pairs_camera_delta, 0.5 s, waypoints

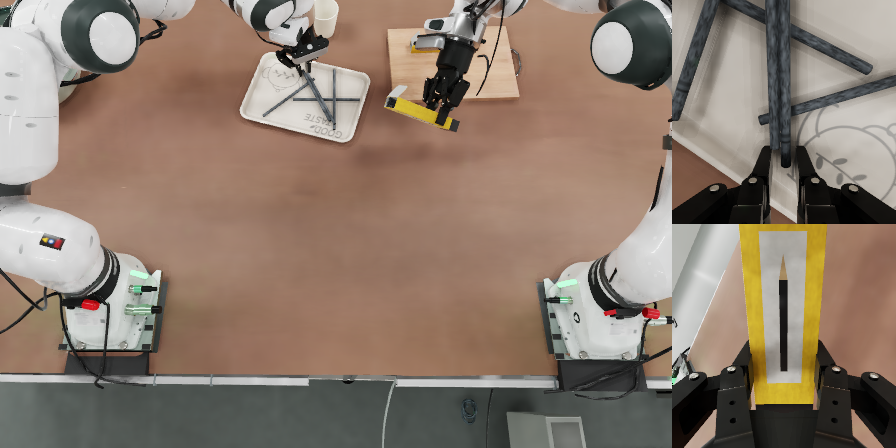R 228 -244 1066, -30 94 17, -42 -29 86, 45. L -87 -416 1229, 2 36 93, -91 39 -13, 20. Camera 1028, -1 -35 -94

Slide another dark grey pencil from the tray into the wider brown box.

R: position x=+0 y=+0 z=+0 rotation rx=-0.1 ry=+0.1 rz=+0.4 grip=-40 | L: position x=-2 y=+4 z=-1 rotation rx=+0.1 ry=-0.4 rz=-0.7 grip=-1
